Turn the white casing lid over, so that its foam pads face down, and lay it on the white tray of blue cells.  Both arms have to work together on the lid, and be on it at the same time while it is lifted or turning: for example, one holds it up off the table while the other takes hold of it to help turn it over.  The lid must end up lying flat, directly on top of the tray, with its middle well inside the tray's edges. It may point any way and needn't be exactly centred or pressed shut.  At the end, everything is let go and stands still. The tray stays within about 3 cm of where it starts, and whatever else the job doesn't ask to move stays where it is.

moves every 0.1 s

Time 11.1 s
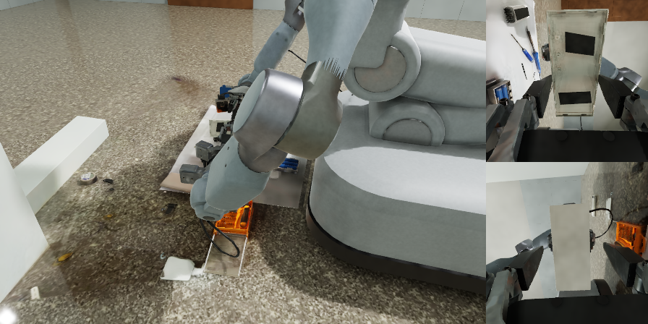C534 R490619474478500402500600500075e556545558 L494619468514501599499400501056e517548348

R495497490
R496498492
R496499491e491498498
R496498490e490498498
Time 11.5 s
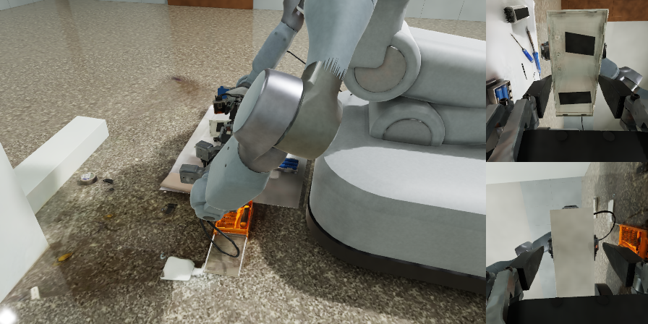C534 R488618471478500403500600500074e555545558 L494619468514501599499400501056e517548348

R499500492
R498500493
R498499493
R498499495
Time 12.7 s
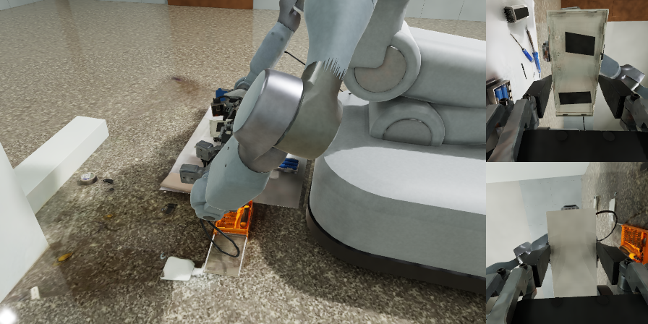C534 R487618467478500402500600500056e552544557 L494619468514501599499400501056e517548348

R500500500
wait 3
L500500500500500500524
L500500500500500500524
L500500500500500500518
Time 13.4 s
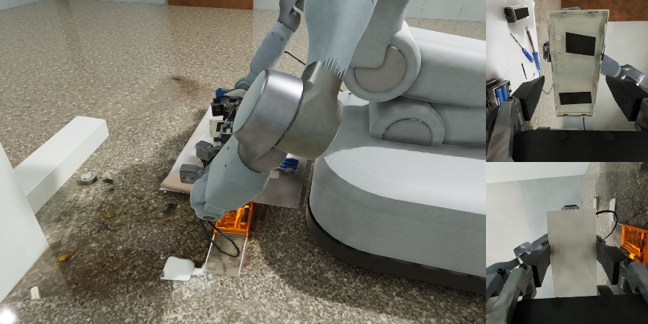C534 R487618467478500402500600500056e552544557 L494619468514501599499400501074e517548348

L500500500500500500505
hold
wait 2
R507502503508501499490 L499500488
R513503507516502497490 L497500475
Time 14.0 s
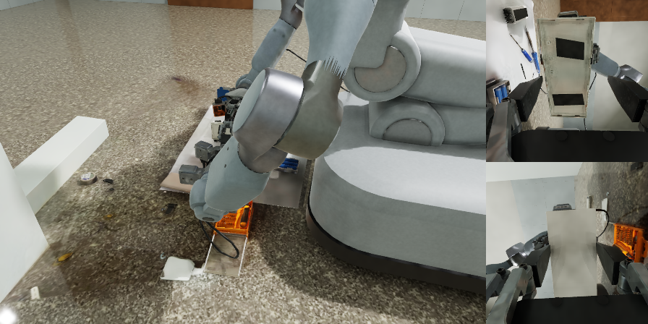C534 R489621468477509403502600509056e555541561 L493618465514500599500400500079e517547347

R519498512517502497490 L496502467
R523495509516501498490 L497503469
R525498509517502498490 L498502472
R525500510518502498490 L499502474
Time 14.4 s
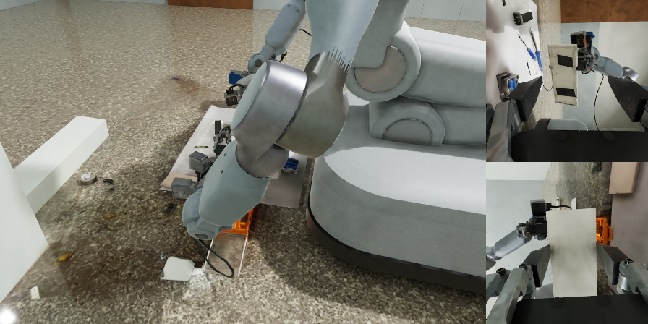C534 R498624474475537410507593536056e566528574 L491619454514500599500400500079e517544344

R525501509517501498490 L500502484
R524501508517501498490 L502502495
R524505509517502497490 L503500500
R524506508517502497490 L503500500
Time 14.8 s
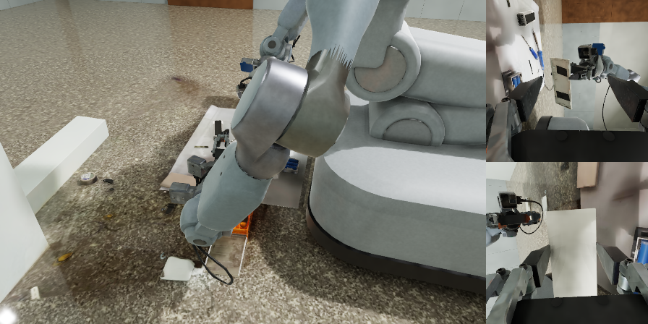C534 R508627479475560424511579560056e574519580 L491619451514501599500400501079e517543343

R524510508518502497490 L503500500
R524511507517502497490 L503500500e494498501
R523514506517502496490 Le493497501
R522517507518502496490
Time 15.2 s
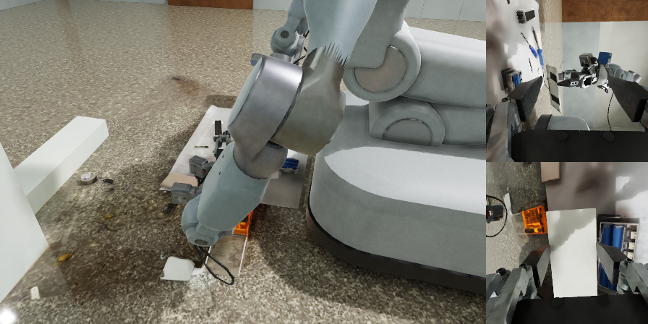C534 R516634485476580445517559579056e577516581 L492619451515501599499400501079e516542343

R518519504518501497490 L498499500
R516521502517501497490
R512523501517502497490
R511526501518502497490
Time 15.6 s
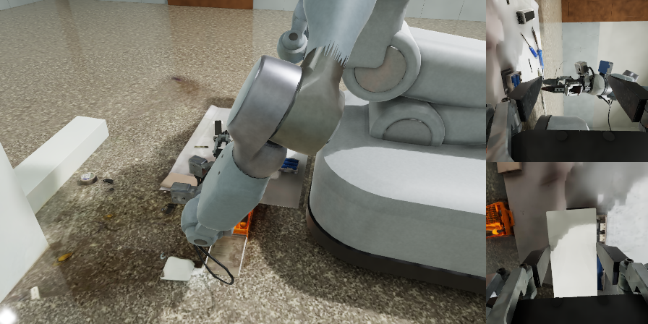C534 R521644488478593470522535591056e574523577 L492619451515501599499400501079e516542343

R507514497510500498490
R505514497508500498490e496520488
R502518504512502498490e494524484
R503517498510502498490
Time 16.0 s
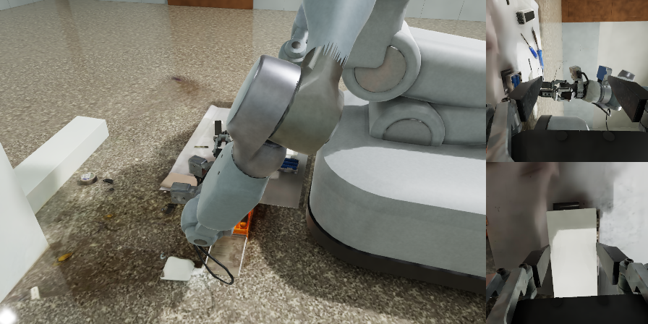C534 R523651487480597485524520595056e570533571 L492619451514501599499400501079e515542343

R501510500506501499490
R502509502507501498490 Le494498501
R502510503509501498490 Le494497501
R501509498508501499490
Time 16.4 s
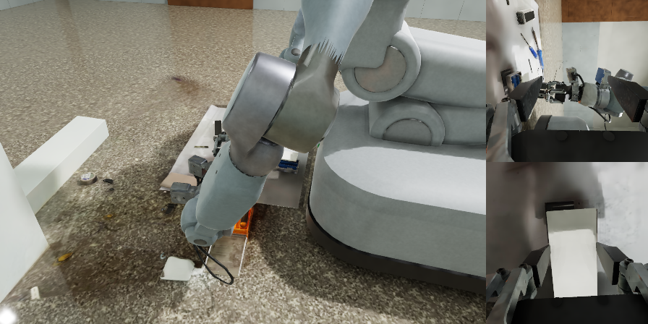C534 R523655488482598496525509596056e566539566 L492619451514501599500400501079e514541343

R502508501507501499490
R502507501506500498490
R501507501504500499490
R501507500503500499490
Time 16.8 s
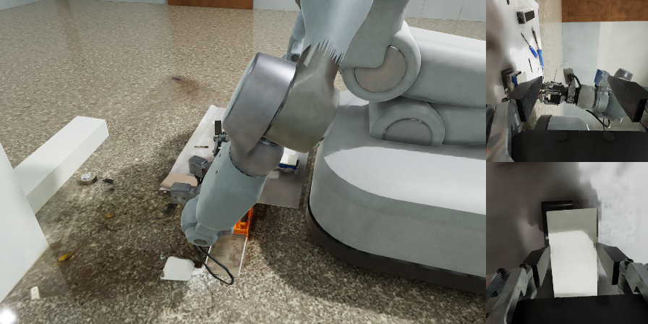C534 R522657487483599503526502597056e563543562 L492619451515501599499400501079e514541343

R502506502
R502503501
R502502502
R502501501
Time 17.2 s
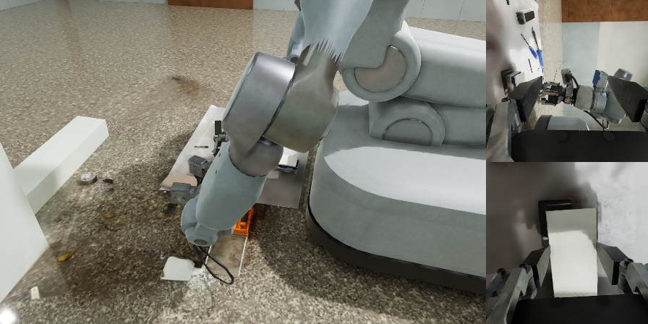C534 R523658488484599504526501597056e562543561 L492619451514501599499400501079e514541343

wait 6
R501501501
R500502501
R500502500500501500518
R500501500500501500518
R500500499500500500514
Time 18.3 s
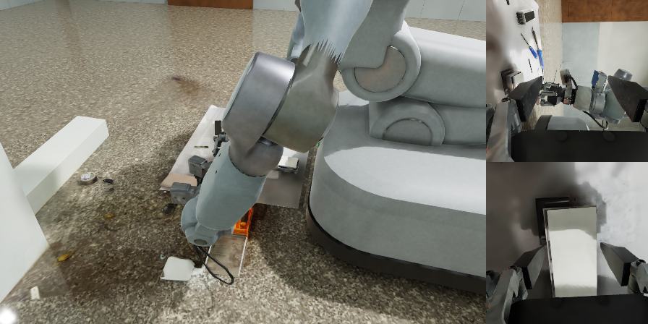C534 R523659488484599504526500596071e563544561 L492619451514501599499400501079e514541343

hold
hold
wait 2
R499485500
R499470500
